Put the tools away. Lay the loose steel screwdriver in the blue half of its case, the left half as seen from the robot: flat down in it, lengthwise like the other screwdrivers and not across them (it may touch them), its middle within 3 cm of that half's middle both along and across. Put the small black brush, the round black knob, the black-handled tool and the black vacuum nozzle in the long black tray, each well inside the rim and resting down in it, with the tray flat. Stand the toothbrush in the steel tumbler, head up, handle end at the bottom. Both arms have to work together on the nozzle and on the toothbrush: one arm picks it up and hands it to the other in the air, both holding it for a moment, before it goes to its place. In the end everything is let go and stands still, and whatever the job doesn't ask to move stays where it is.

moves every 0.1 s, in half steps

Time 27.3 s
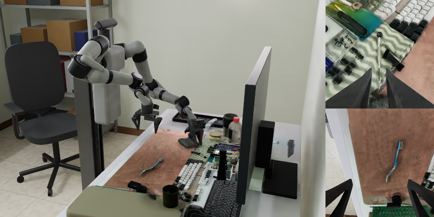C520 R481670652498600498594501465089e414582620 L548703680521571433405499470022e480648774

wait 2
L502508491500498500494
L507514483499498499494
L507518477
L506516481
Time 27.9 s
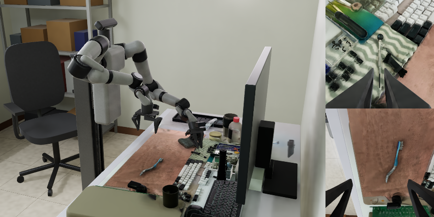C520 R481670652498600498594501465089e414582620 L549705678522571433405500469017e480649771

L503508484
L502508491
L501512496
L500514500
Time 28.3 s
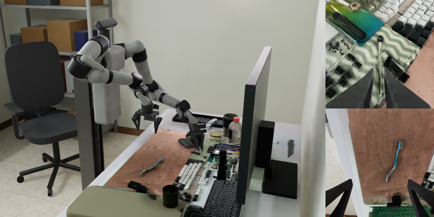C520 R481670652498600498594501465089e414582620 L550707676522570432405500469017e481649769

L499512501
L499510499
L499510499
L497510500
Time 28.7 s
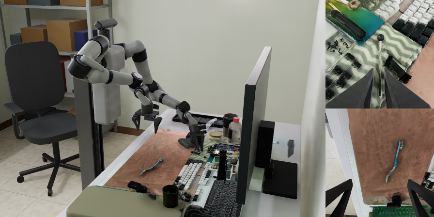C520 R481670652498600498594501465089e414582620 L550708676522570432405500469017e481649768

L499510501
L499512501
L497510500
L497510503
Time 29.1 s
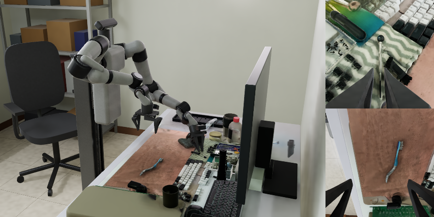C520 R481670652498600498594501465089e414582620 L550709675523570432405501469017e481649768

L496510504
L496510504
L496510504
L496510504
L496510504
L496510504
L496510504501498501483
L496510504501498501483
L496510504
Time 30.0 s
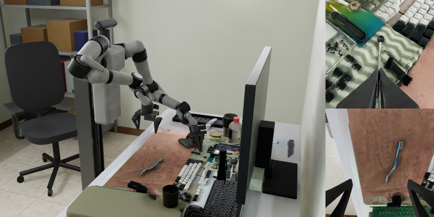C520 R481670652498600498594501465089e414582620 L550708675523569432405501469003e480649768

L496508504
L496508504
L496508504
L496508504
L497506503
L497506503
L497506503
L497506503
L497506503
L497506503
L499506504
L500490503
L500474500500498500497
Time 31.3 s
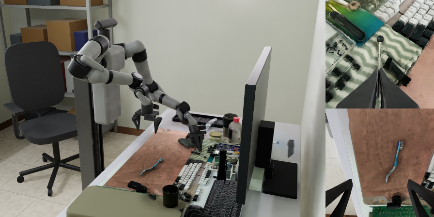C520 R481670652498600498594501465089e414582620 L550708675523570432405501468003e480649767

L509450502499492499497
L520432502498488496497
L540434500497478495497
L559448509497468495497
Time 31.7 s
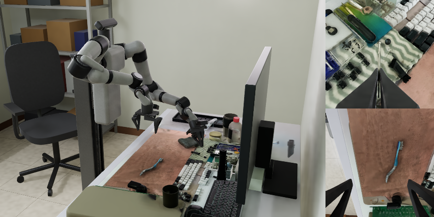C520 R481670652498600498594501465089e414582620 L554702678531572438410501456003e480650768

L557464508496464496497
L547470498494466498497
L548478503494466498497
L553482507496464499497
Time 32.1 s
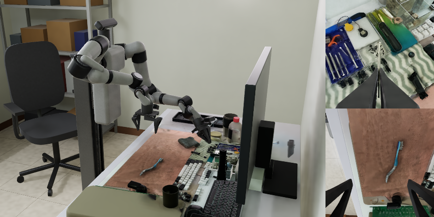C520 R481670652498600498594501465089e414582620 L564699681547570447424501435003e478652760

L552488508497464500497
L551484505497466497497
L553484507498464496497
L554486508497464497497
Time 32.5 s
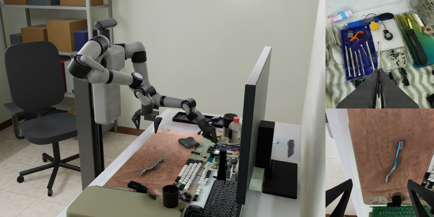C520 R481670652498600498594501465089e414582620 L572700684557571459441501419003e477653751

L553492504496466496497
L553494504495468493497
L540486498497480495497e502484446
L527492494496490496497e499488459
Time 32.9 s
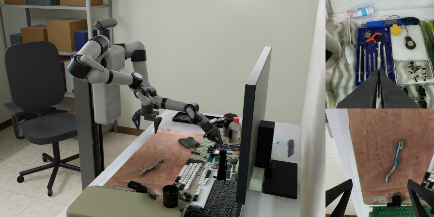C520 R481670652498600498594501465089e414582620 L580703687566571473461502408003e478650739

L515500486493496496497
L511508491
L515504498497496497497
L517496496e503490479
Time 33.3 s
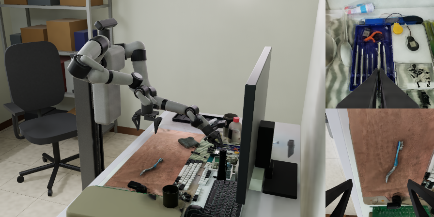C520 R481670652498600498594501465089e414582620 L581707687566570474463501407004e478649736

L514496496e500492479
L509494492
L505500494
L505506497
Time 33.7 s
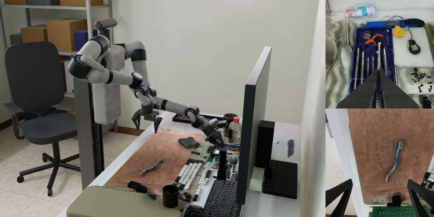C520 R481670652498600498594501465089e414582620 L582707686567569474463501407003e478648734

L504508498
L503504500
Le496498489
Le496498489
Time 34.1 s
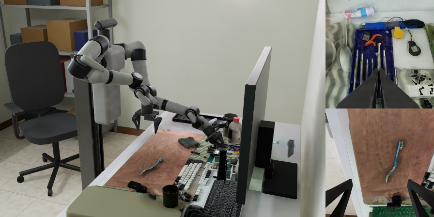C520 R481670652498600498594501465089e414582620 L583708686568569474463501407003e478647733

hold
hold
hold
hold
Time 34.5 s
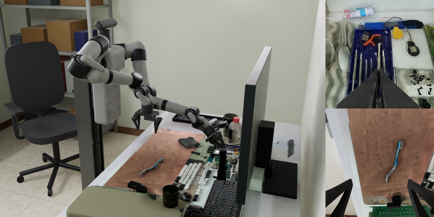C520 R481670652498600498594501465089e414582620 L583708685568569473463500407003e478647732

hold
hold
L506494500
L510488498
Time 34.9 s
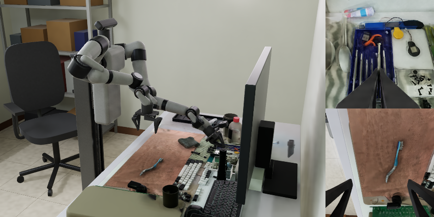C520 R481670652498600498594501465089e414582620 L583708686567569473463500407003e478647732

L508492497
L505498494
L505500494
L504502496
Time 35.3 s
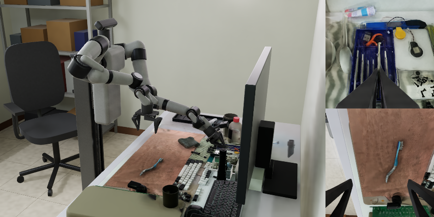C520 R481670652498600498594501465089e414582620 L584708686567569473463500407003e479646732

L504498496e499494486
L502496494e498496487
L501494493
L501492493
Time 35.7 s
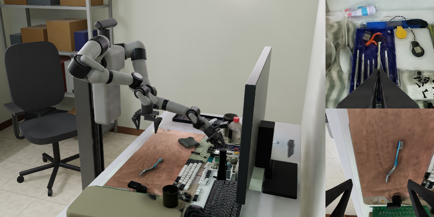C520 R481670652498600498594501465089e414582620 L584709686567569474463500407003e479645730

L501492493
L501494493
L502494494
L501494496
L503496497
L503496497
L503496497
L501496499
L501498499500500500514
L503496500500498500508
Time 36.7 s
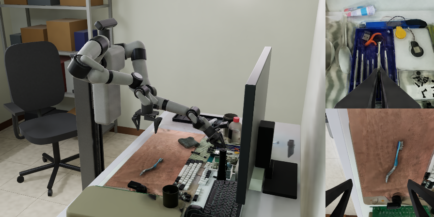C520 R481670652498600498594501465089e414582620 L584709686567569473463500407008e479645730

L501498501500498500506
hold
hold
hold
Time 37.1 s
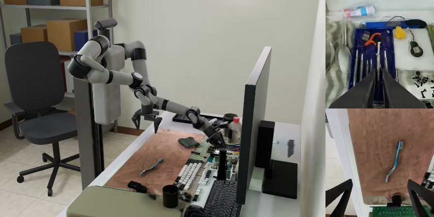C520 R481670652498600498594501465089e414582620 L584709686567569474463500407012e478646730

L497486503
L493476505
L485458502
L476450503
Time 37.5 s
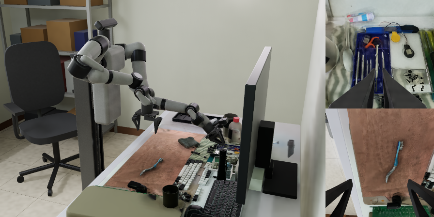C520 R481670652498600498594501465089e414582620 L582702685567569473464499407012e475648730

L468454493500498497500
L462464485
L454478470501500499500
L455480463500498497500
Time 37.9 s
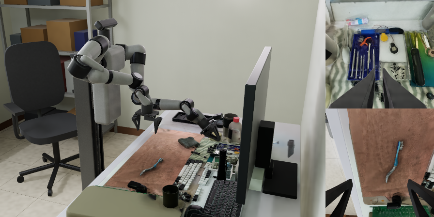C520 R481670652498600498594501465089e414582620 L574694681569568474464501407012e467652730

L454490459497498497500e454508470
L454498462497498497500e453506469
L455508460
L464506465497498497500
